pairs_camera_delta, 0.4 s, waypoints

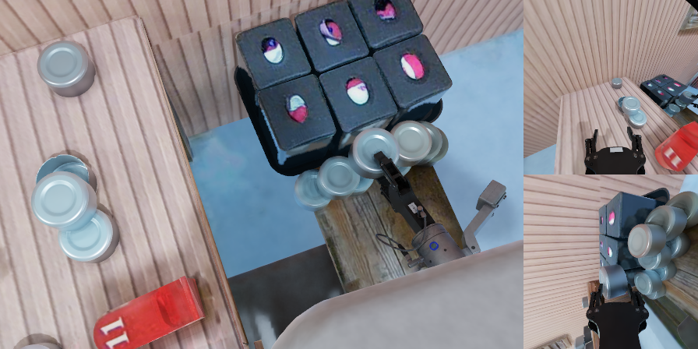R 208 -8 954, -42 -72 55, 16 53 83, 56. L -386 151 660, 1 -66 75, 100 5 2, 70. Camera 862, 0 -24 -97

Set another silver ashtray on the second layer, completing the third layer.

R: position x=+2 y=+6 z=+38 rotation rx=-0.4 ry=+0.9 rz=+0.3 grip=-41
